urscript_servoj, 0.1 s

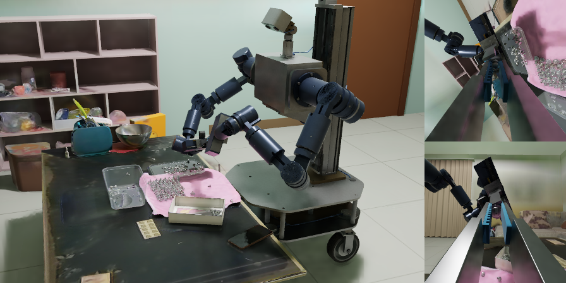R joints 148 -81 -26 49 -131 -79 26, 360 6 207, 4 88 47, 100 -4 0, 12. L joints -123 -75 145 -114 -65 60 141, 364 30 217, -4 -88 -47, 46 41 -79, 9. Camera 958 1674 848, -33 -88 -34, -94 35 0
servoj([2.5777, -1.4104, -0.4569, 0.8576, -2.2891, -1.3737, 0.4594]) # right
rq_move(222) # right
servoj([-2.1495, -1.3004, 2.5256, -1.9890, -1.1330, 1.0450, 2.4634]) # left
rq_move(230) # left

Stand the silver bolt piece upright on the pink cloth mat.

rq_move(255) # right
servoj([-2.1492, -1.3053, 2.5217, -1.9883, -1.1310, 1.0535, 2.4634]) # left
rq_move(255) # left
